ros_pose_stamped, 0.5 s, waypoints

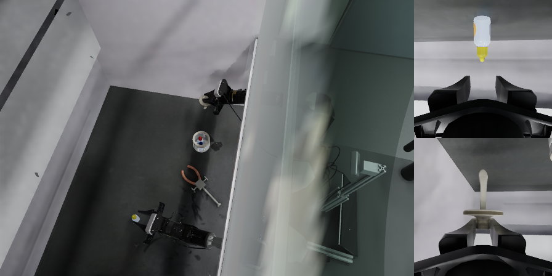R 519 -318 197, 91 -4 -42, 4 100 -1, 22. L 665 233 99, 97 -10 -21, 10 100 0, 38. Camera 352 386 1295, 10 -42 -90, -97 -23 0
right_pose: {position: {x: 0.5191, y: -0.3175, z: 0.1971}, orientation: {x: 0.016, y: 0.843, z: -0.015, w: 0.538}}
right_gripper: {position: 0.0219}
left_pose: {position: {x: 0.6655, y: 0.2327, z: 0.0991}, orientation: {x: 0.039, y: 0.778, z: -0.030, w: 0.626}}
left_gripper: {position: 0.0380}

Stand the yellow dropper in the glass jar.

right_pose: {position: {x: 0.5191, y: -0.3174, z: 0.1972}, orientation: {x: 0.016, y: 0.842, z: -0.015, w: 0.539}}
right_gripper: {position: 0.0000}
left_pose: {position: {x: 0.6676, y: 0.2322, z: 0.0904}, orientation: {x: 0.039, y: 0.783, z: -0.030, w: 0.620}}
left_gripper: {position: 0.0384}
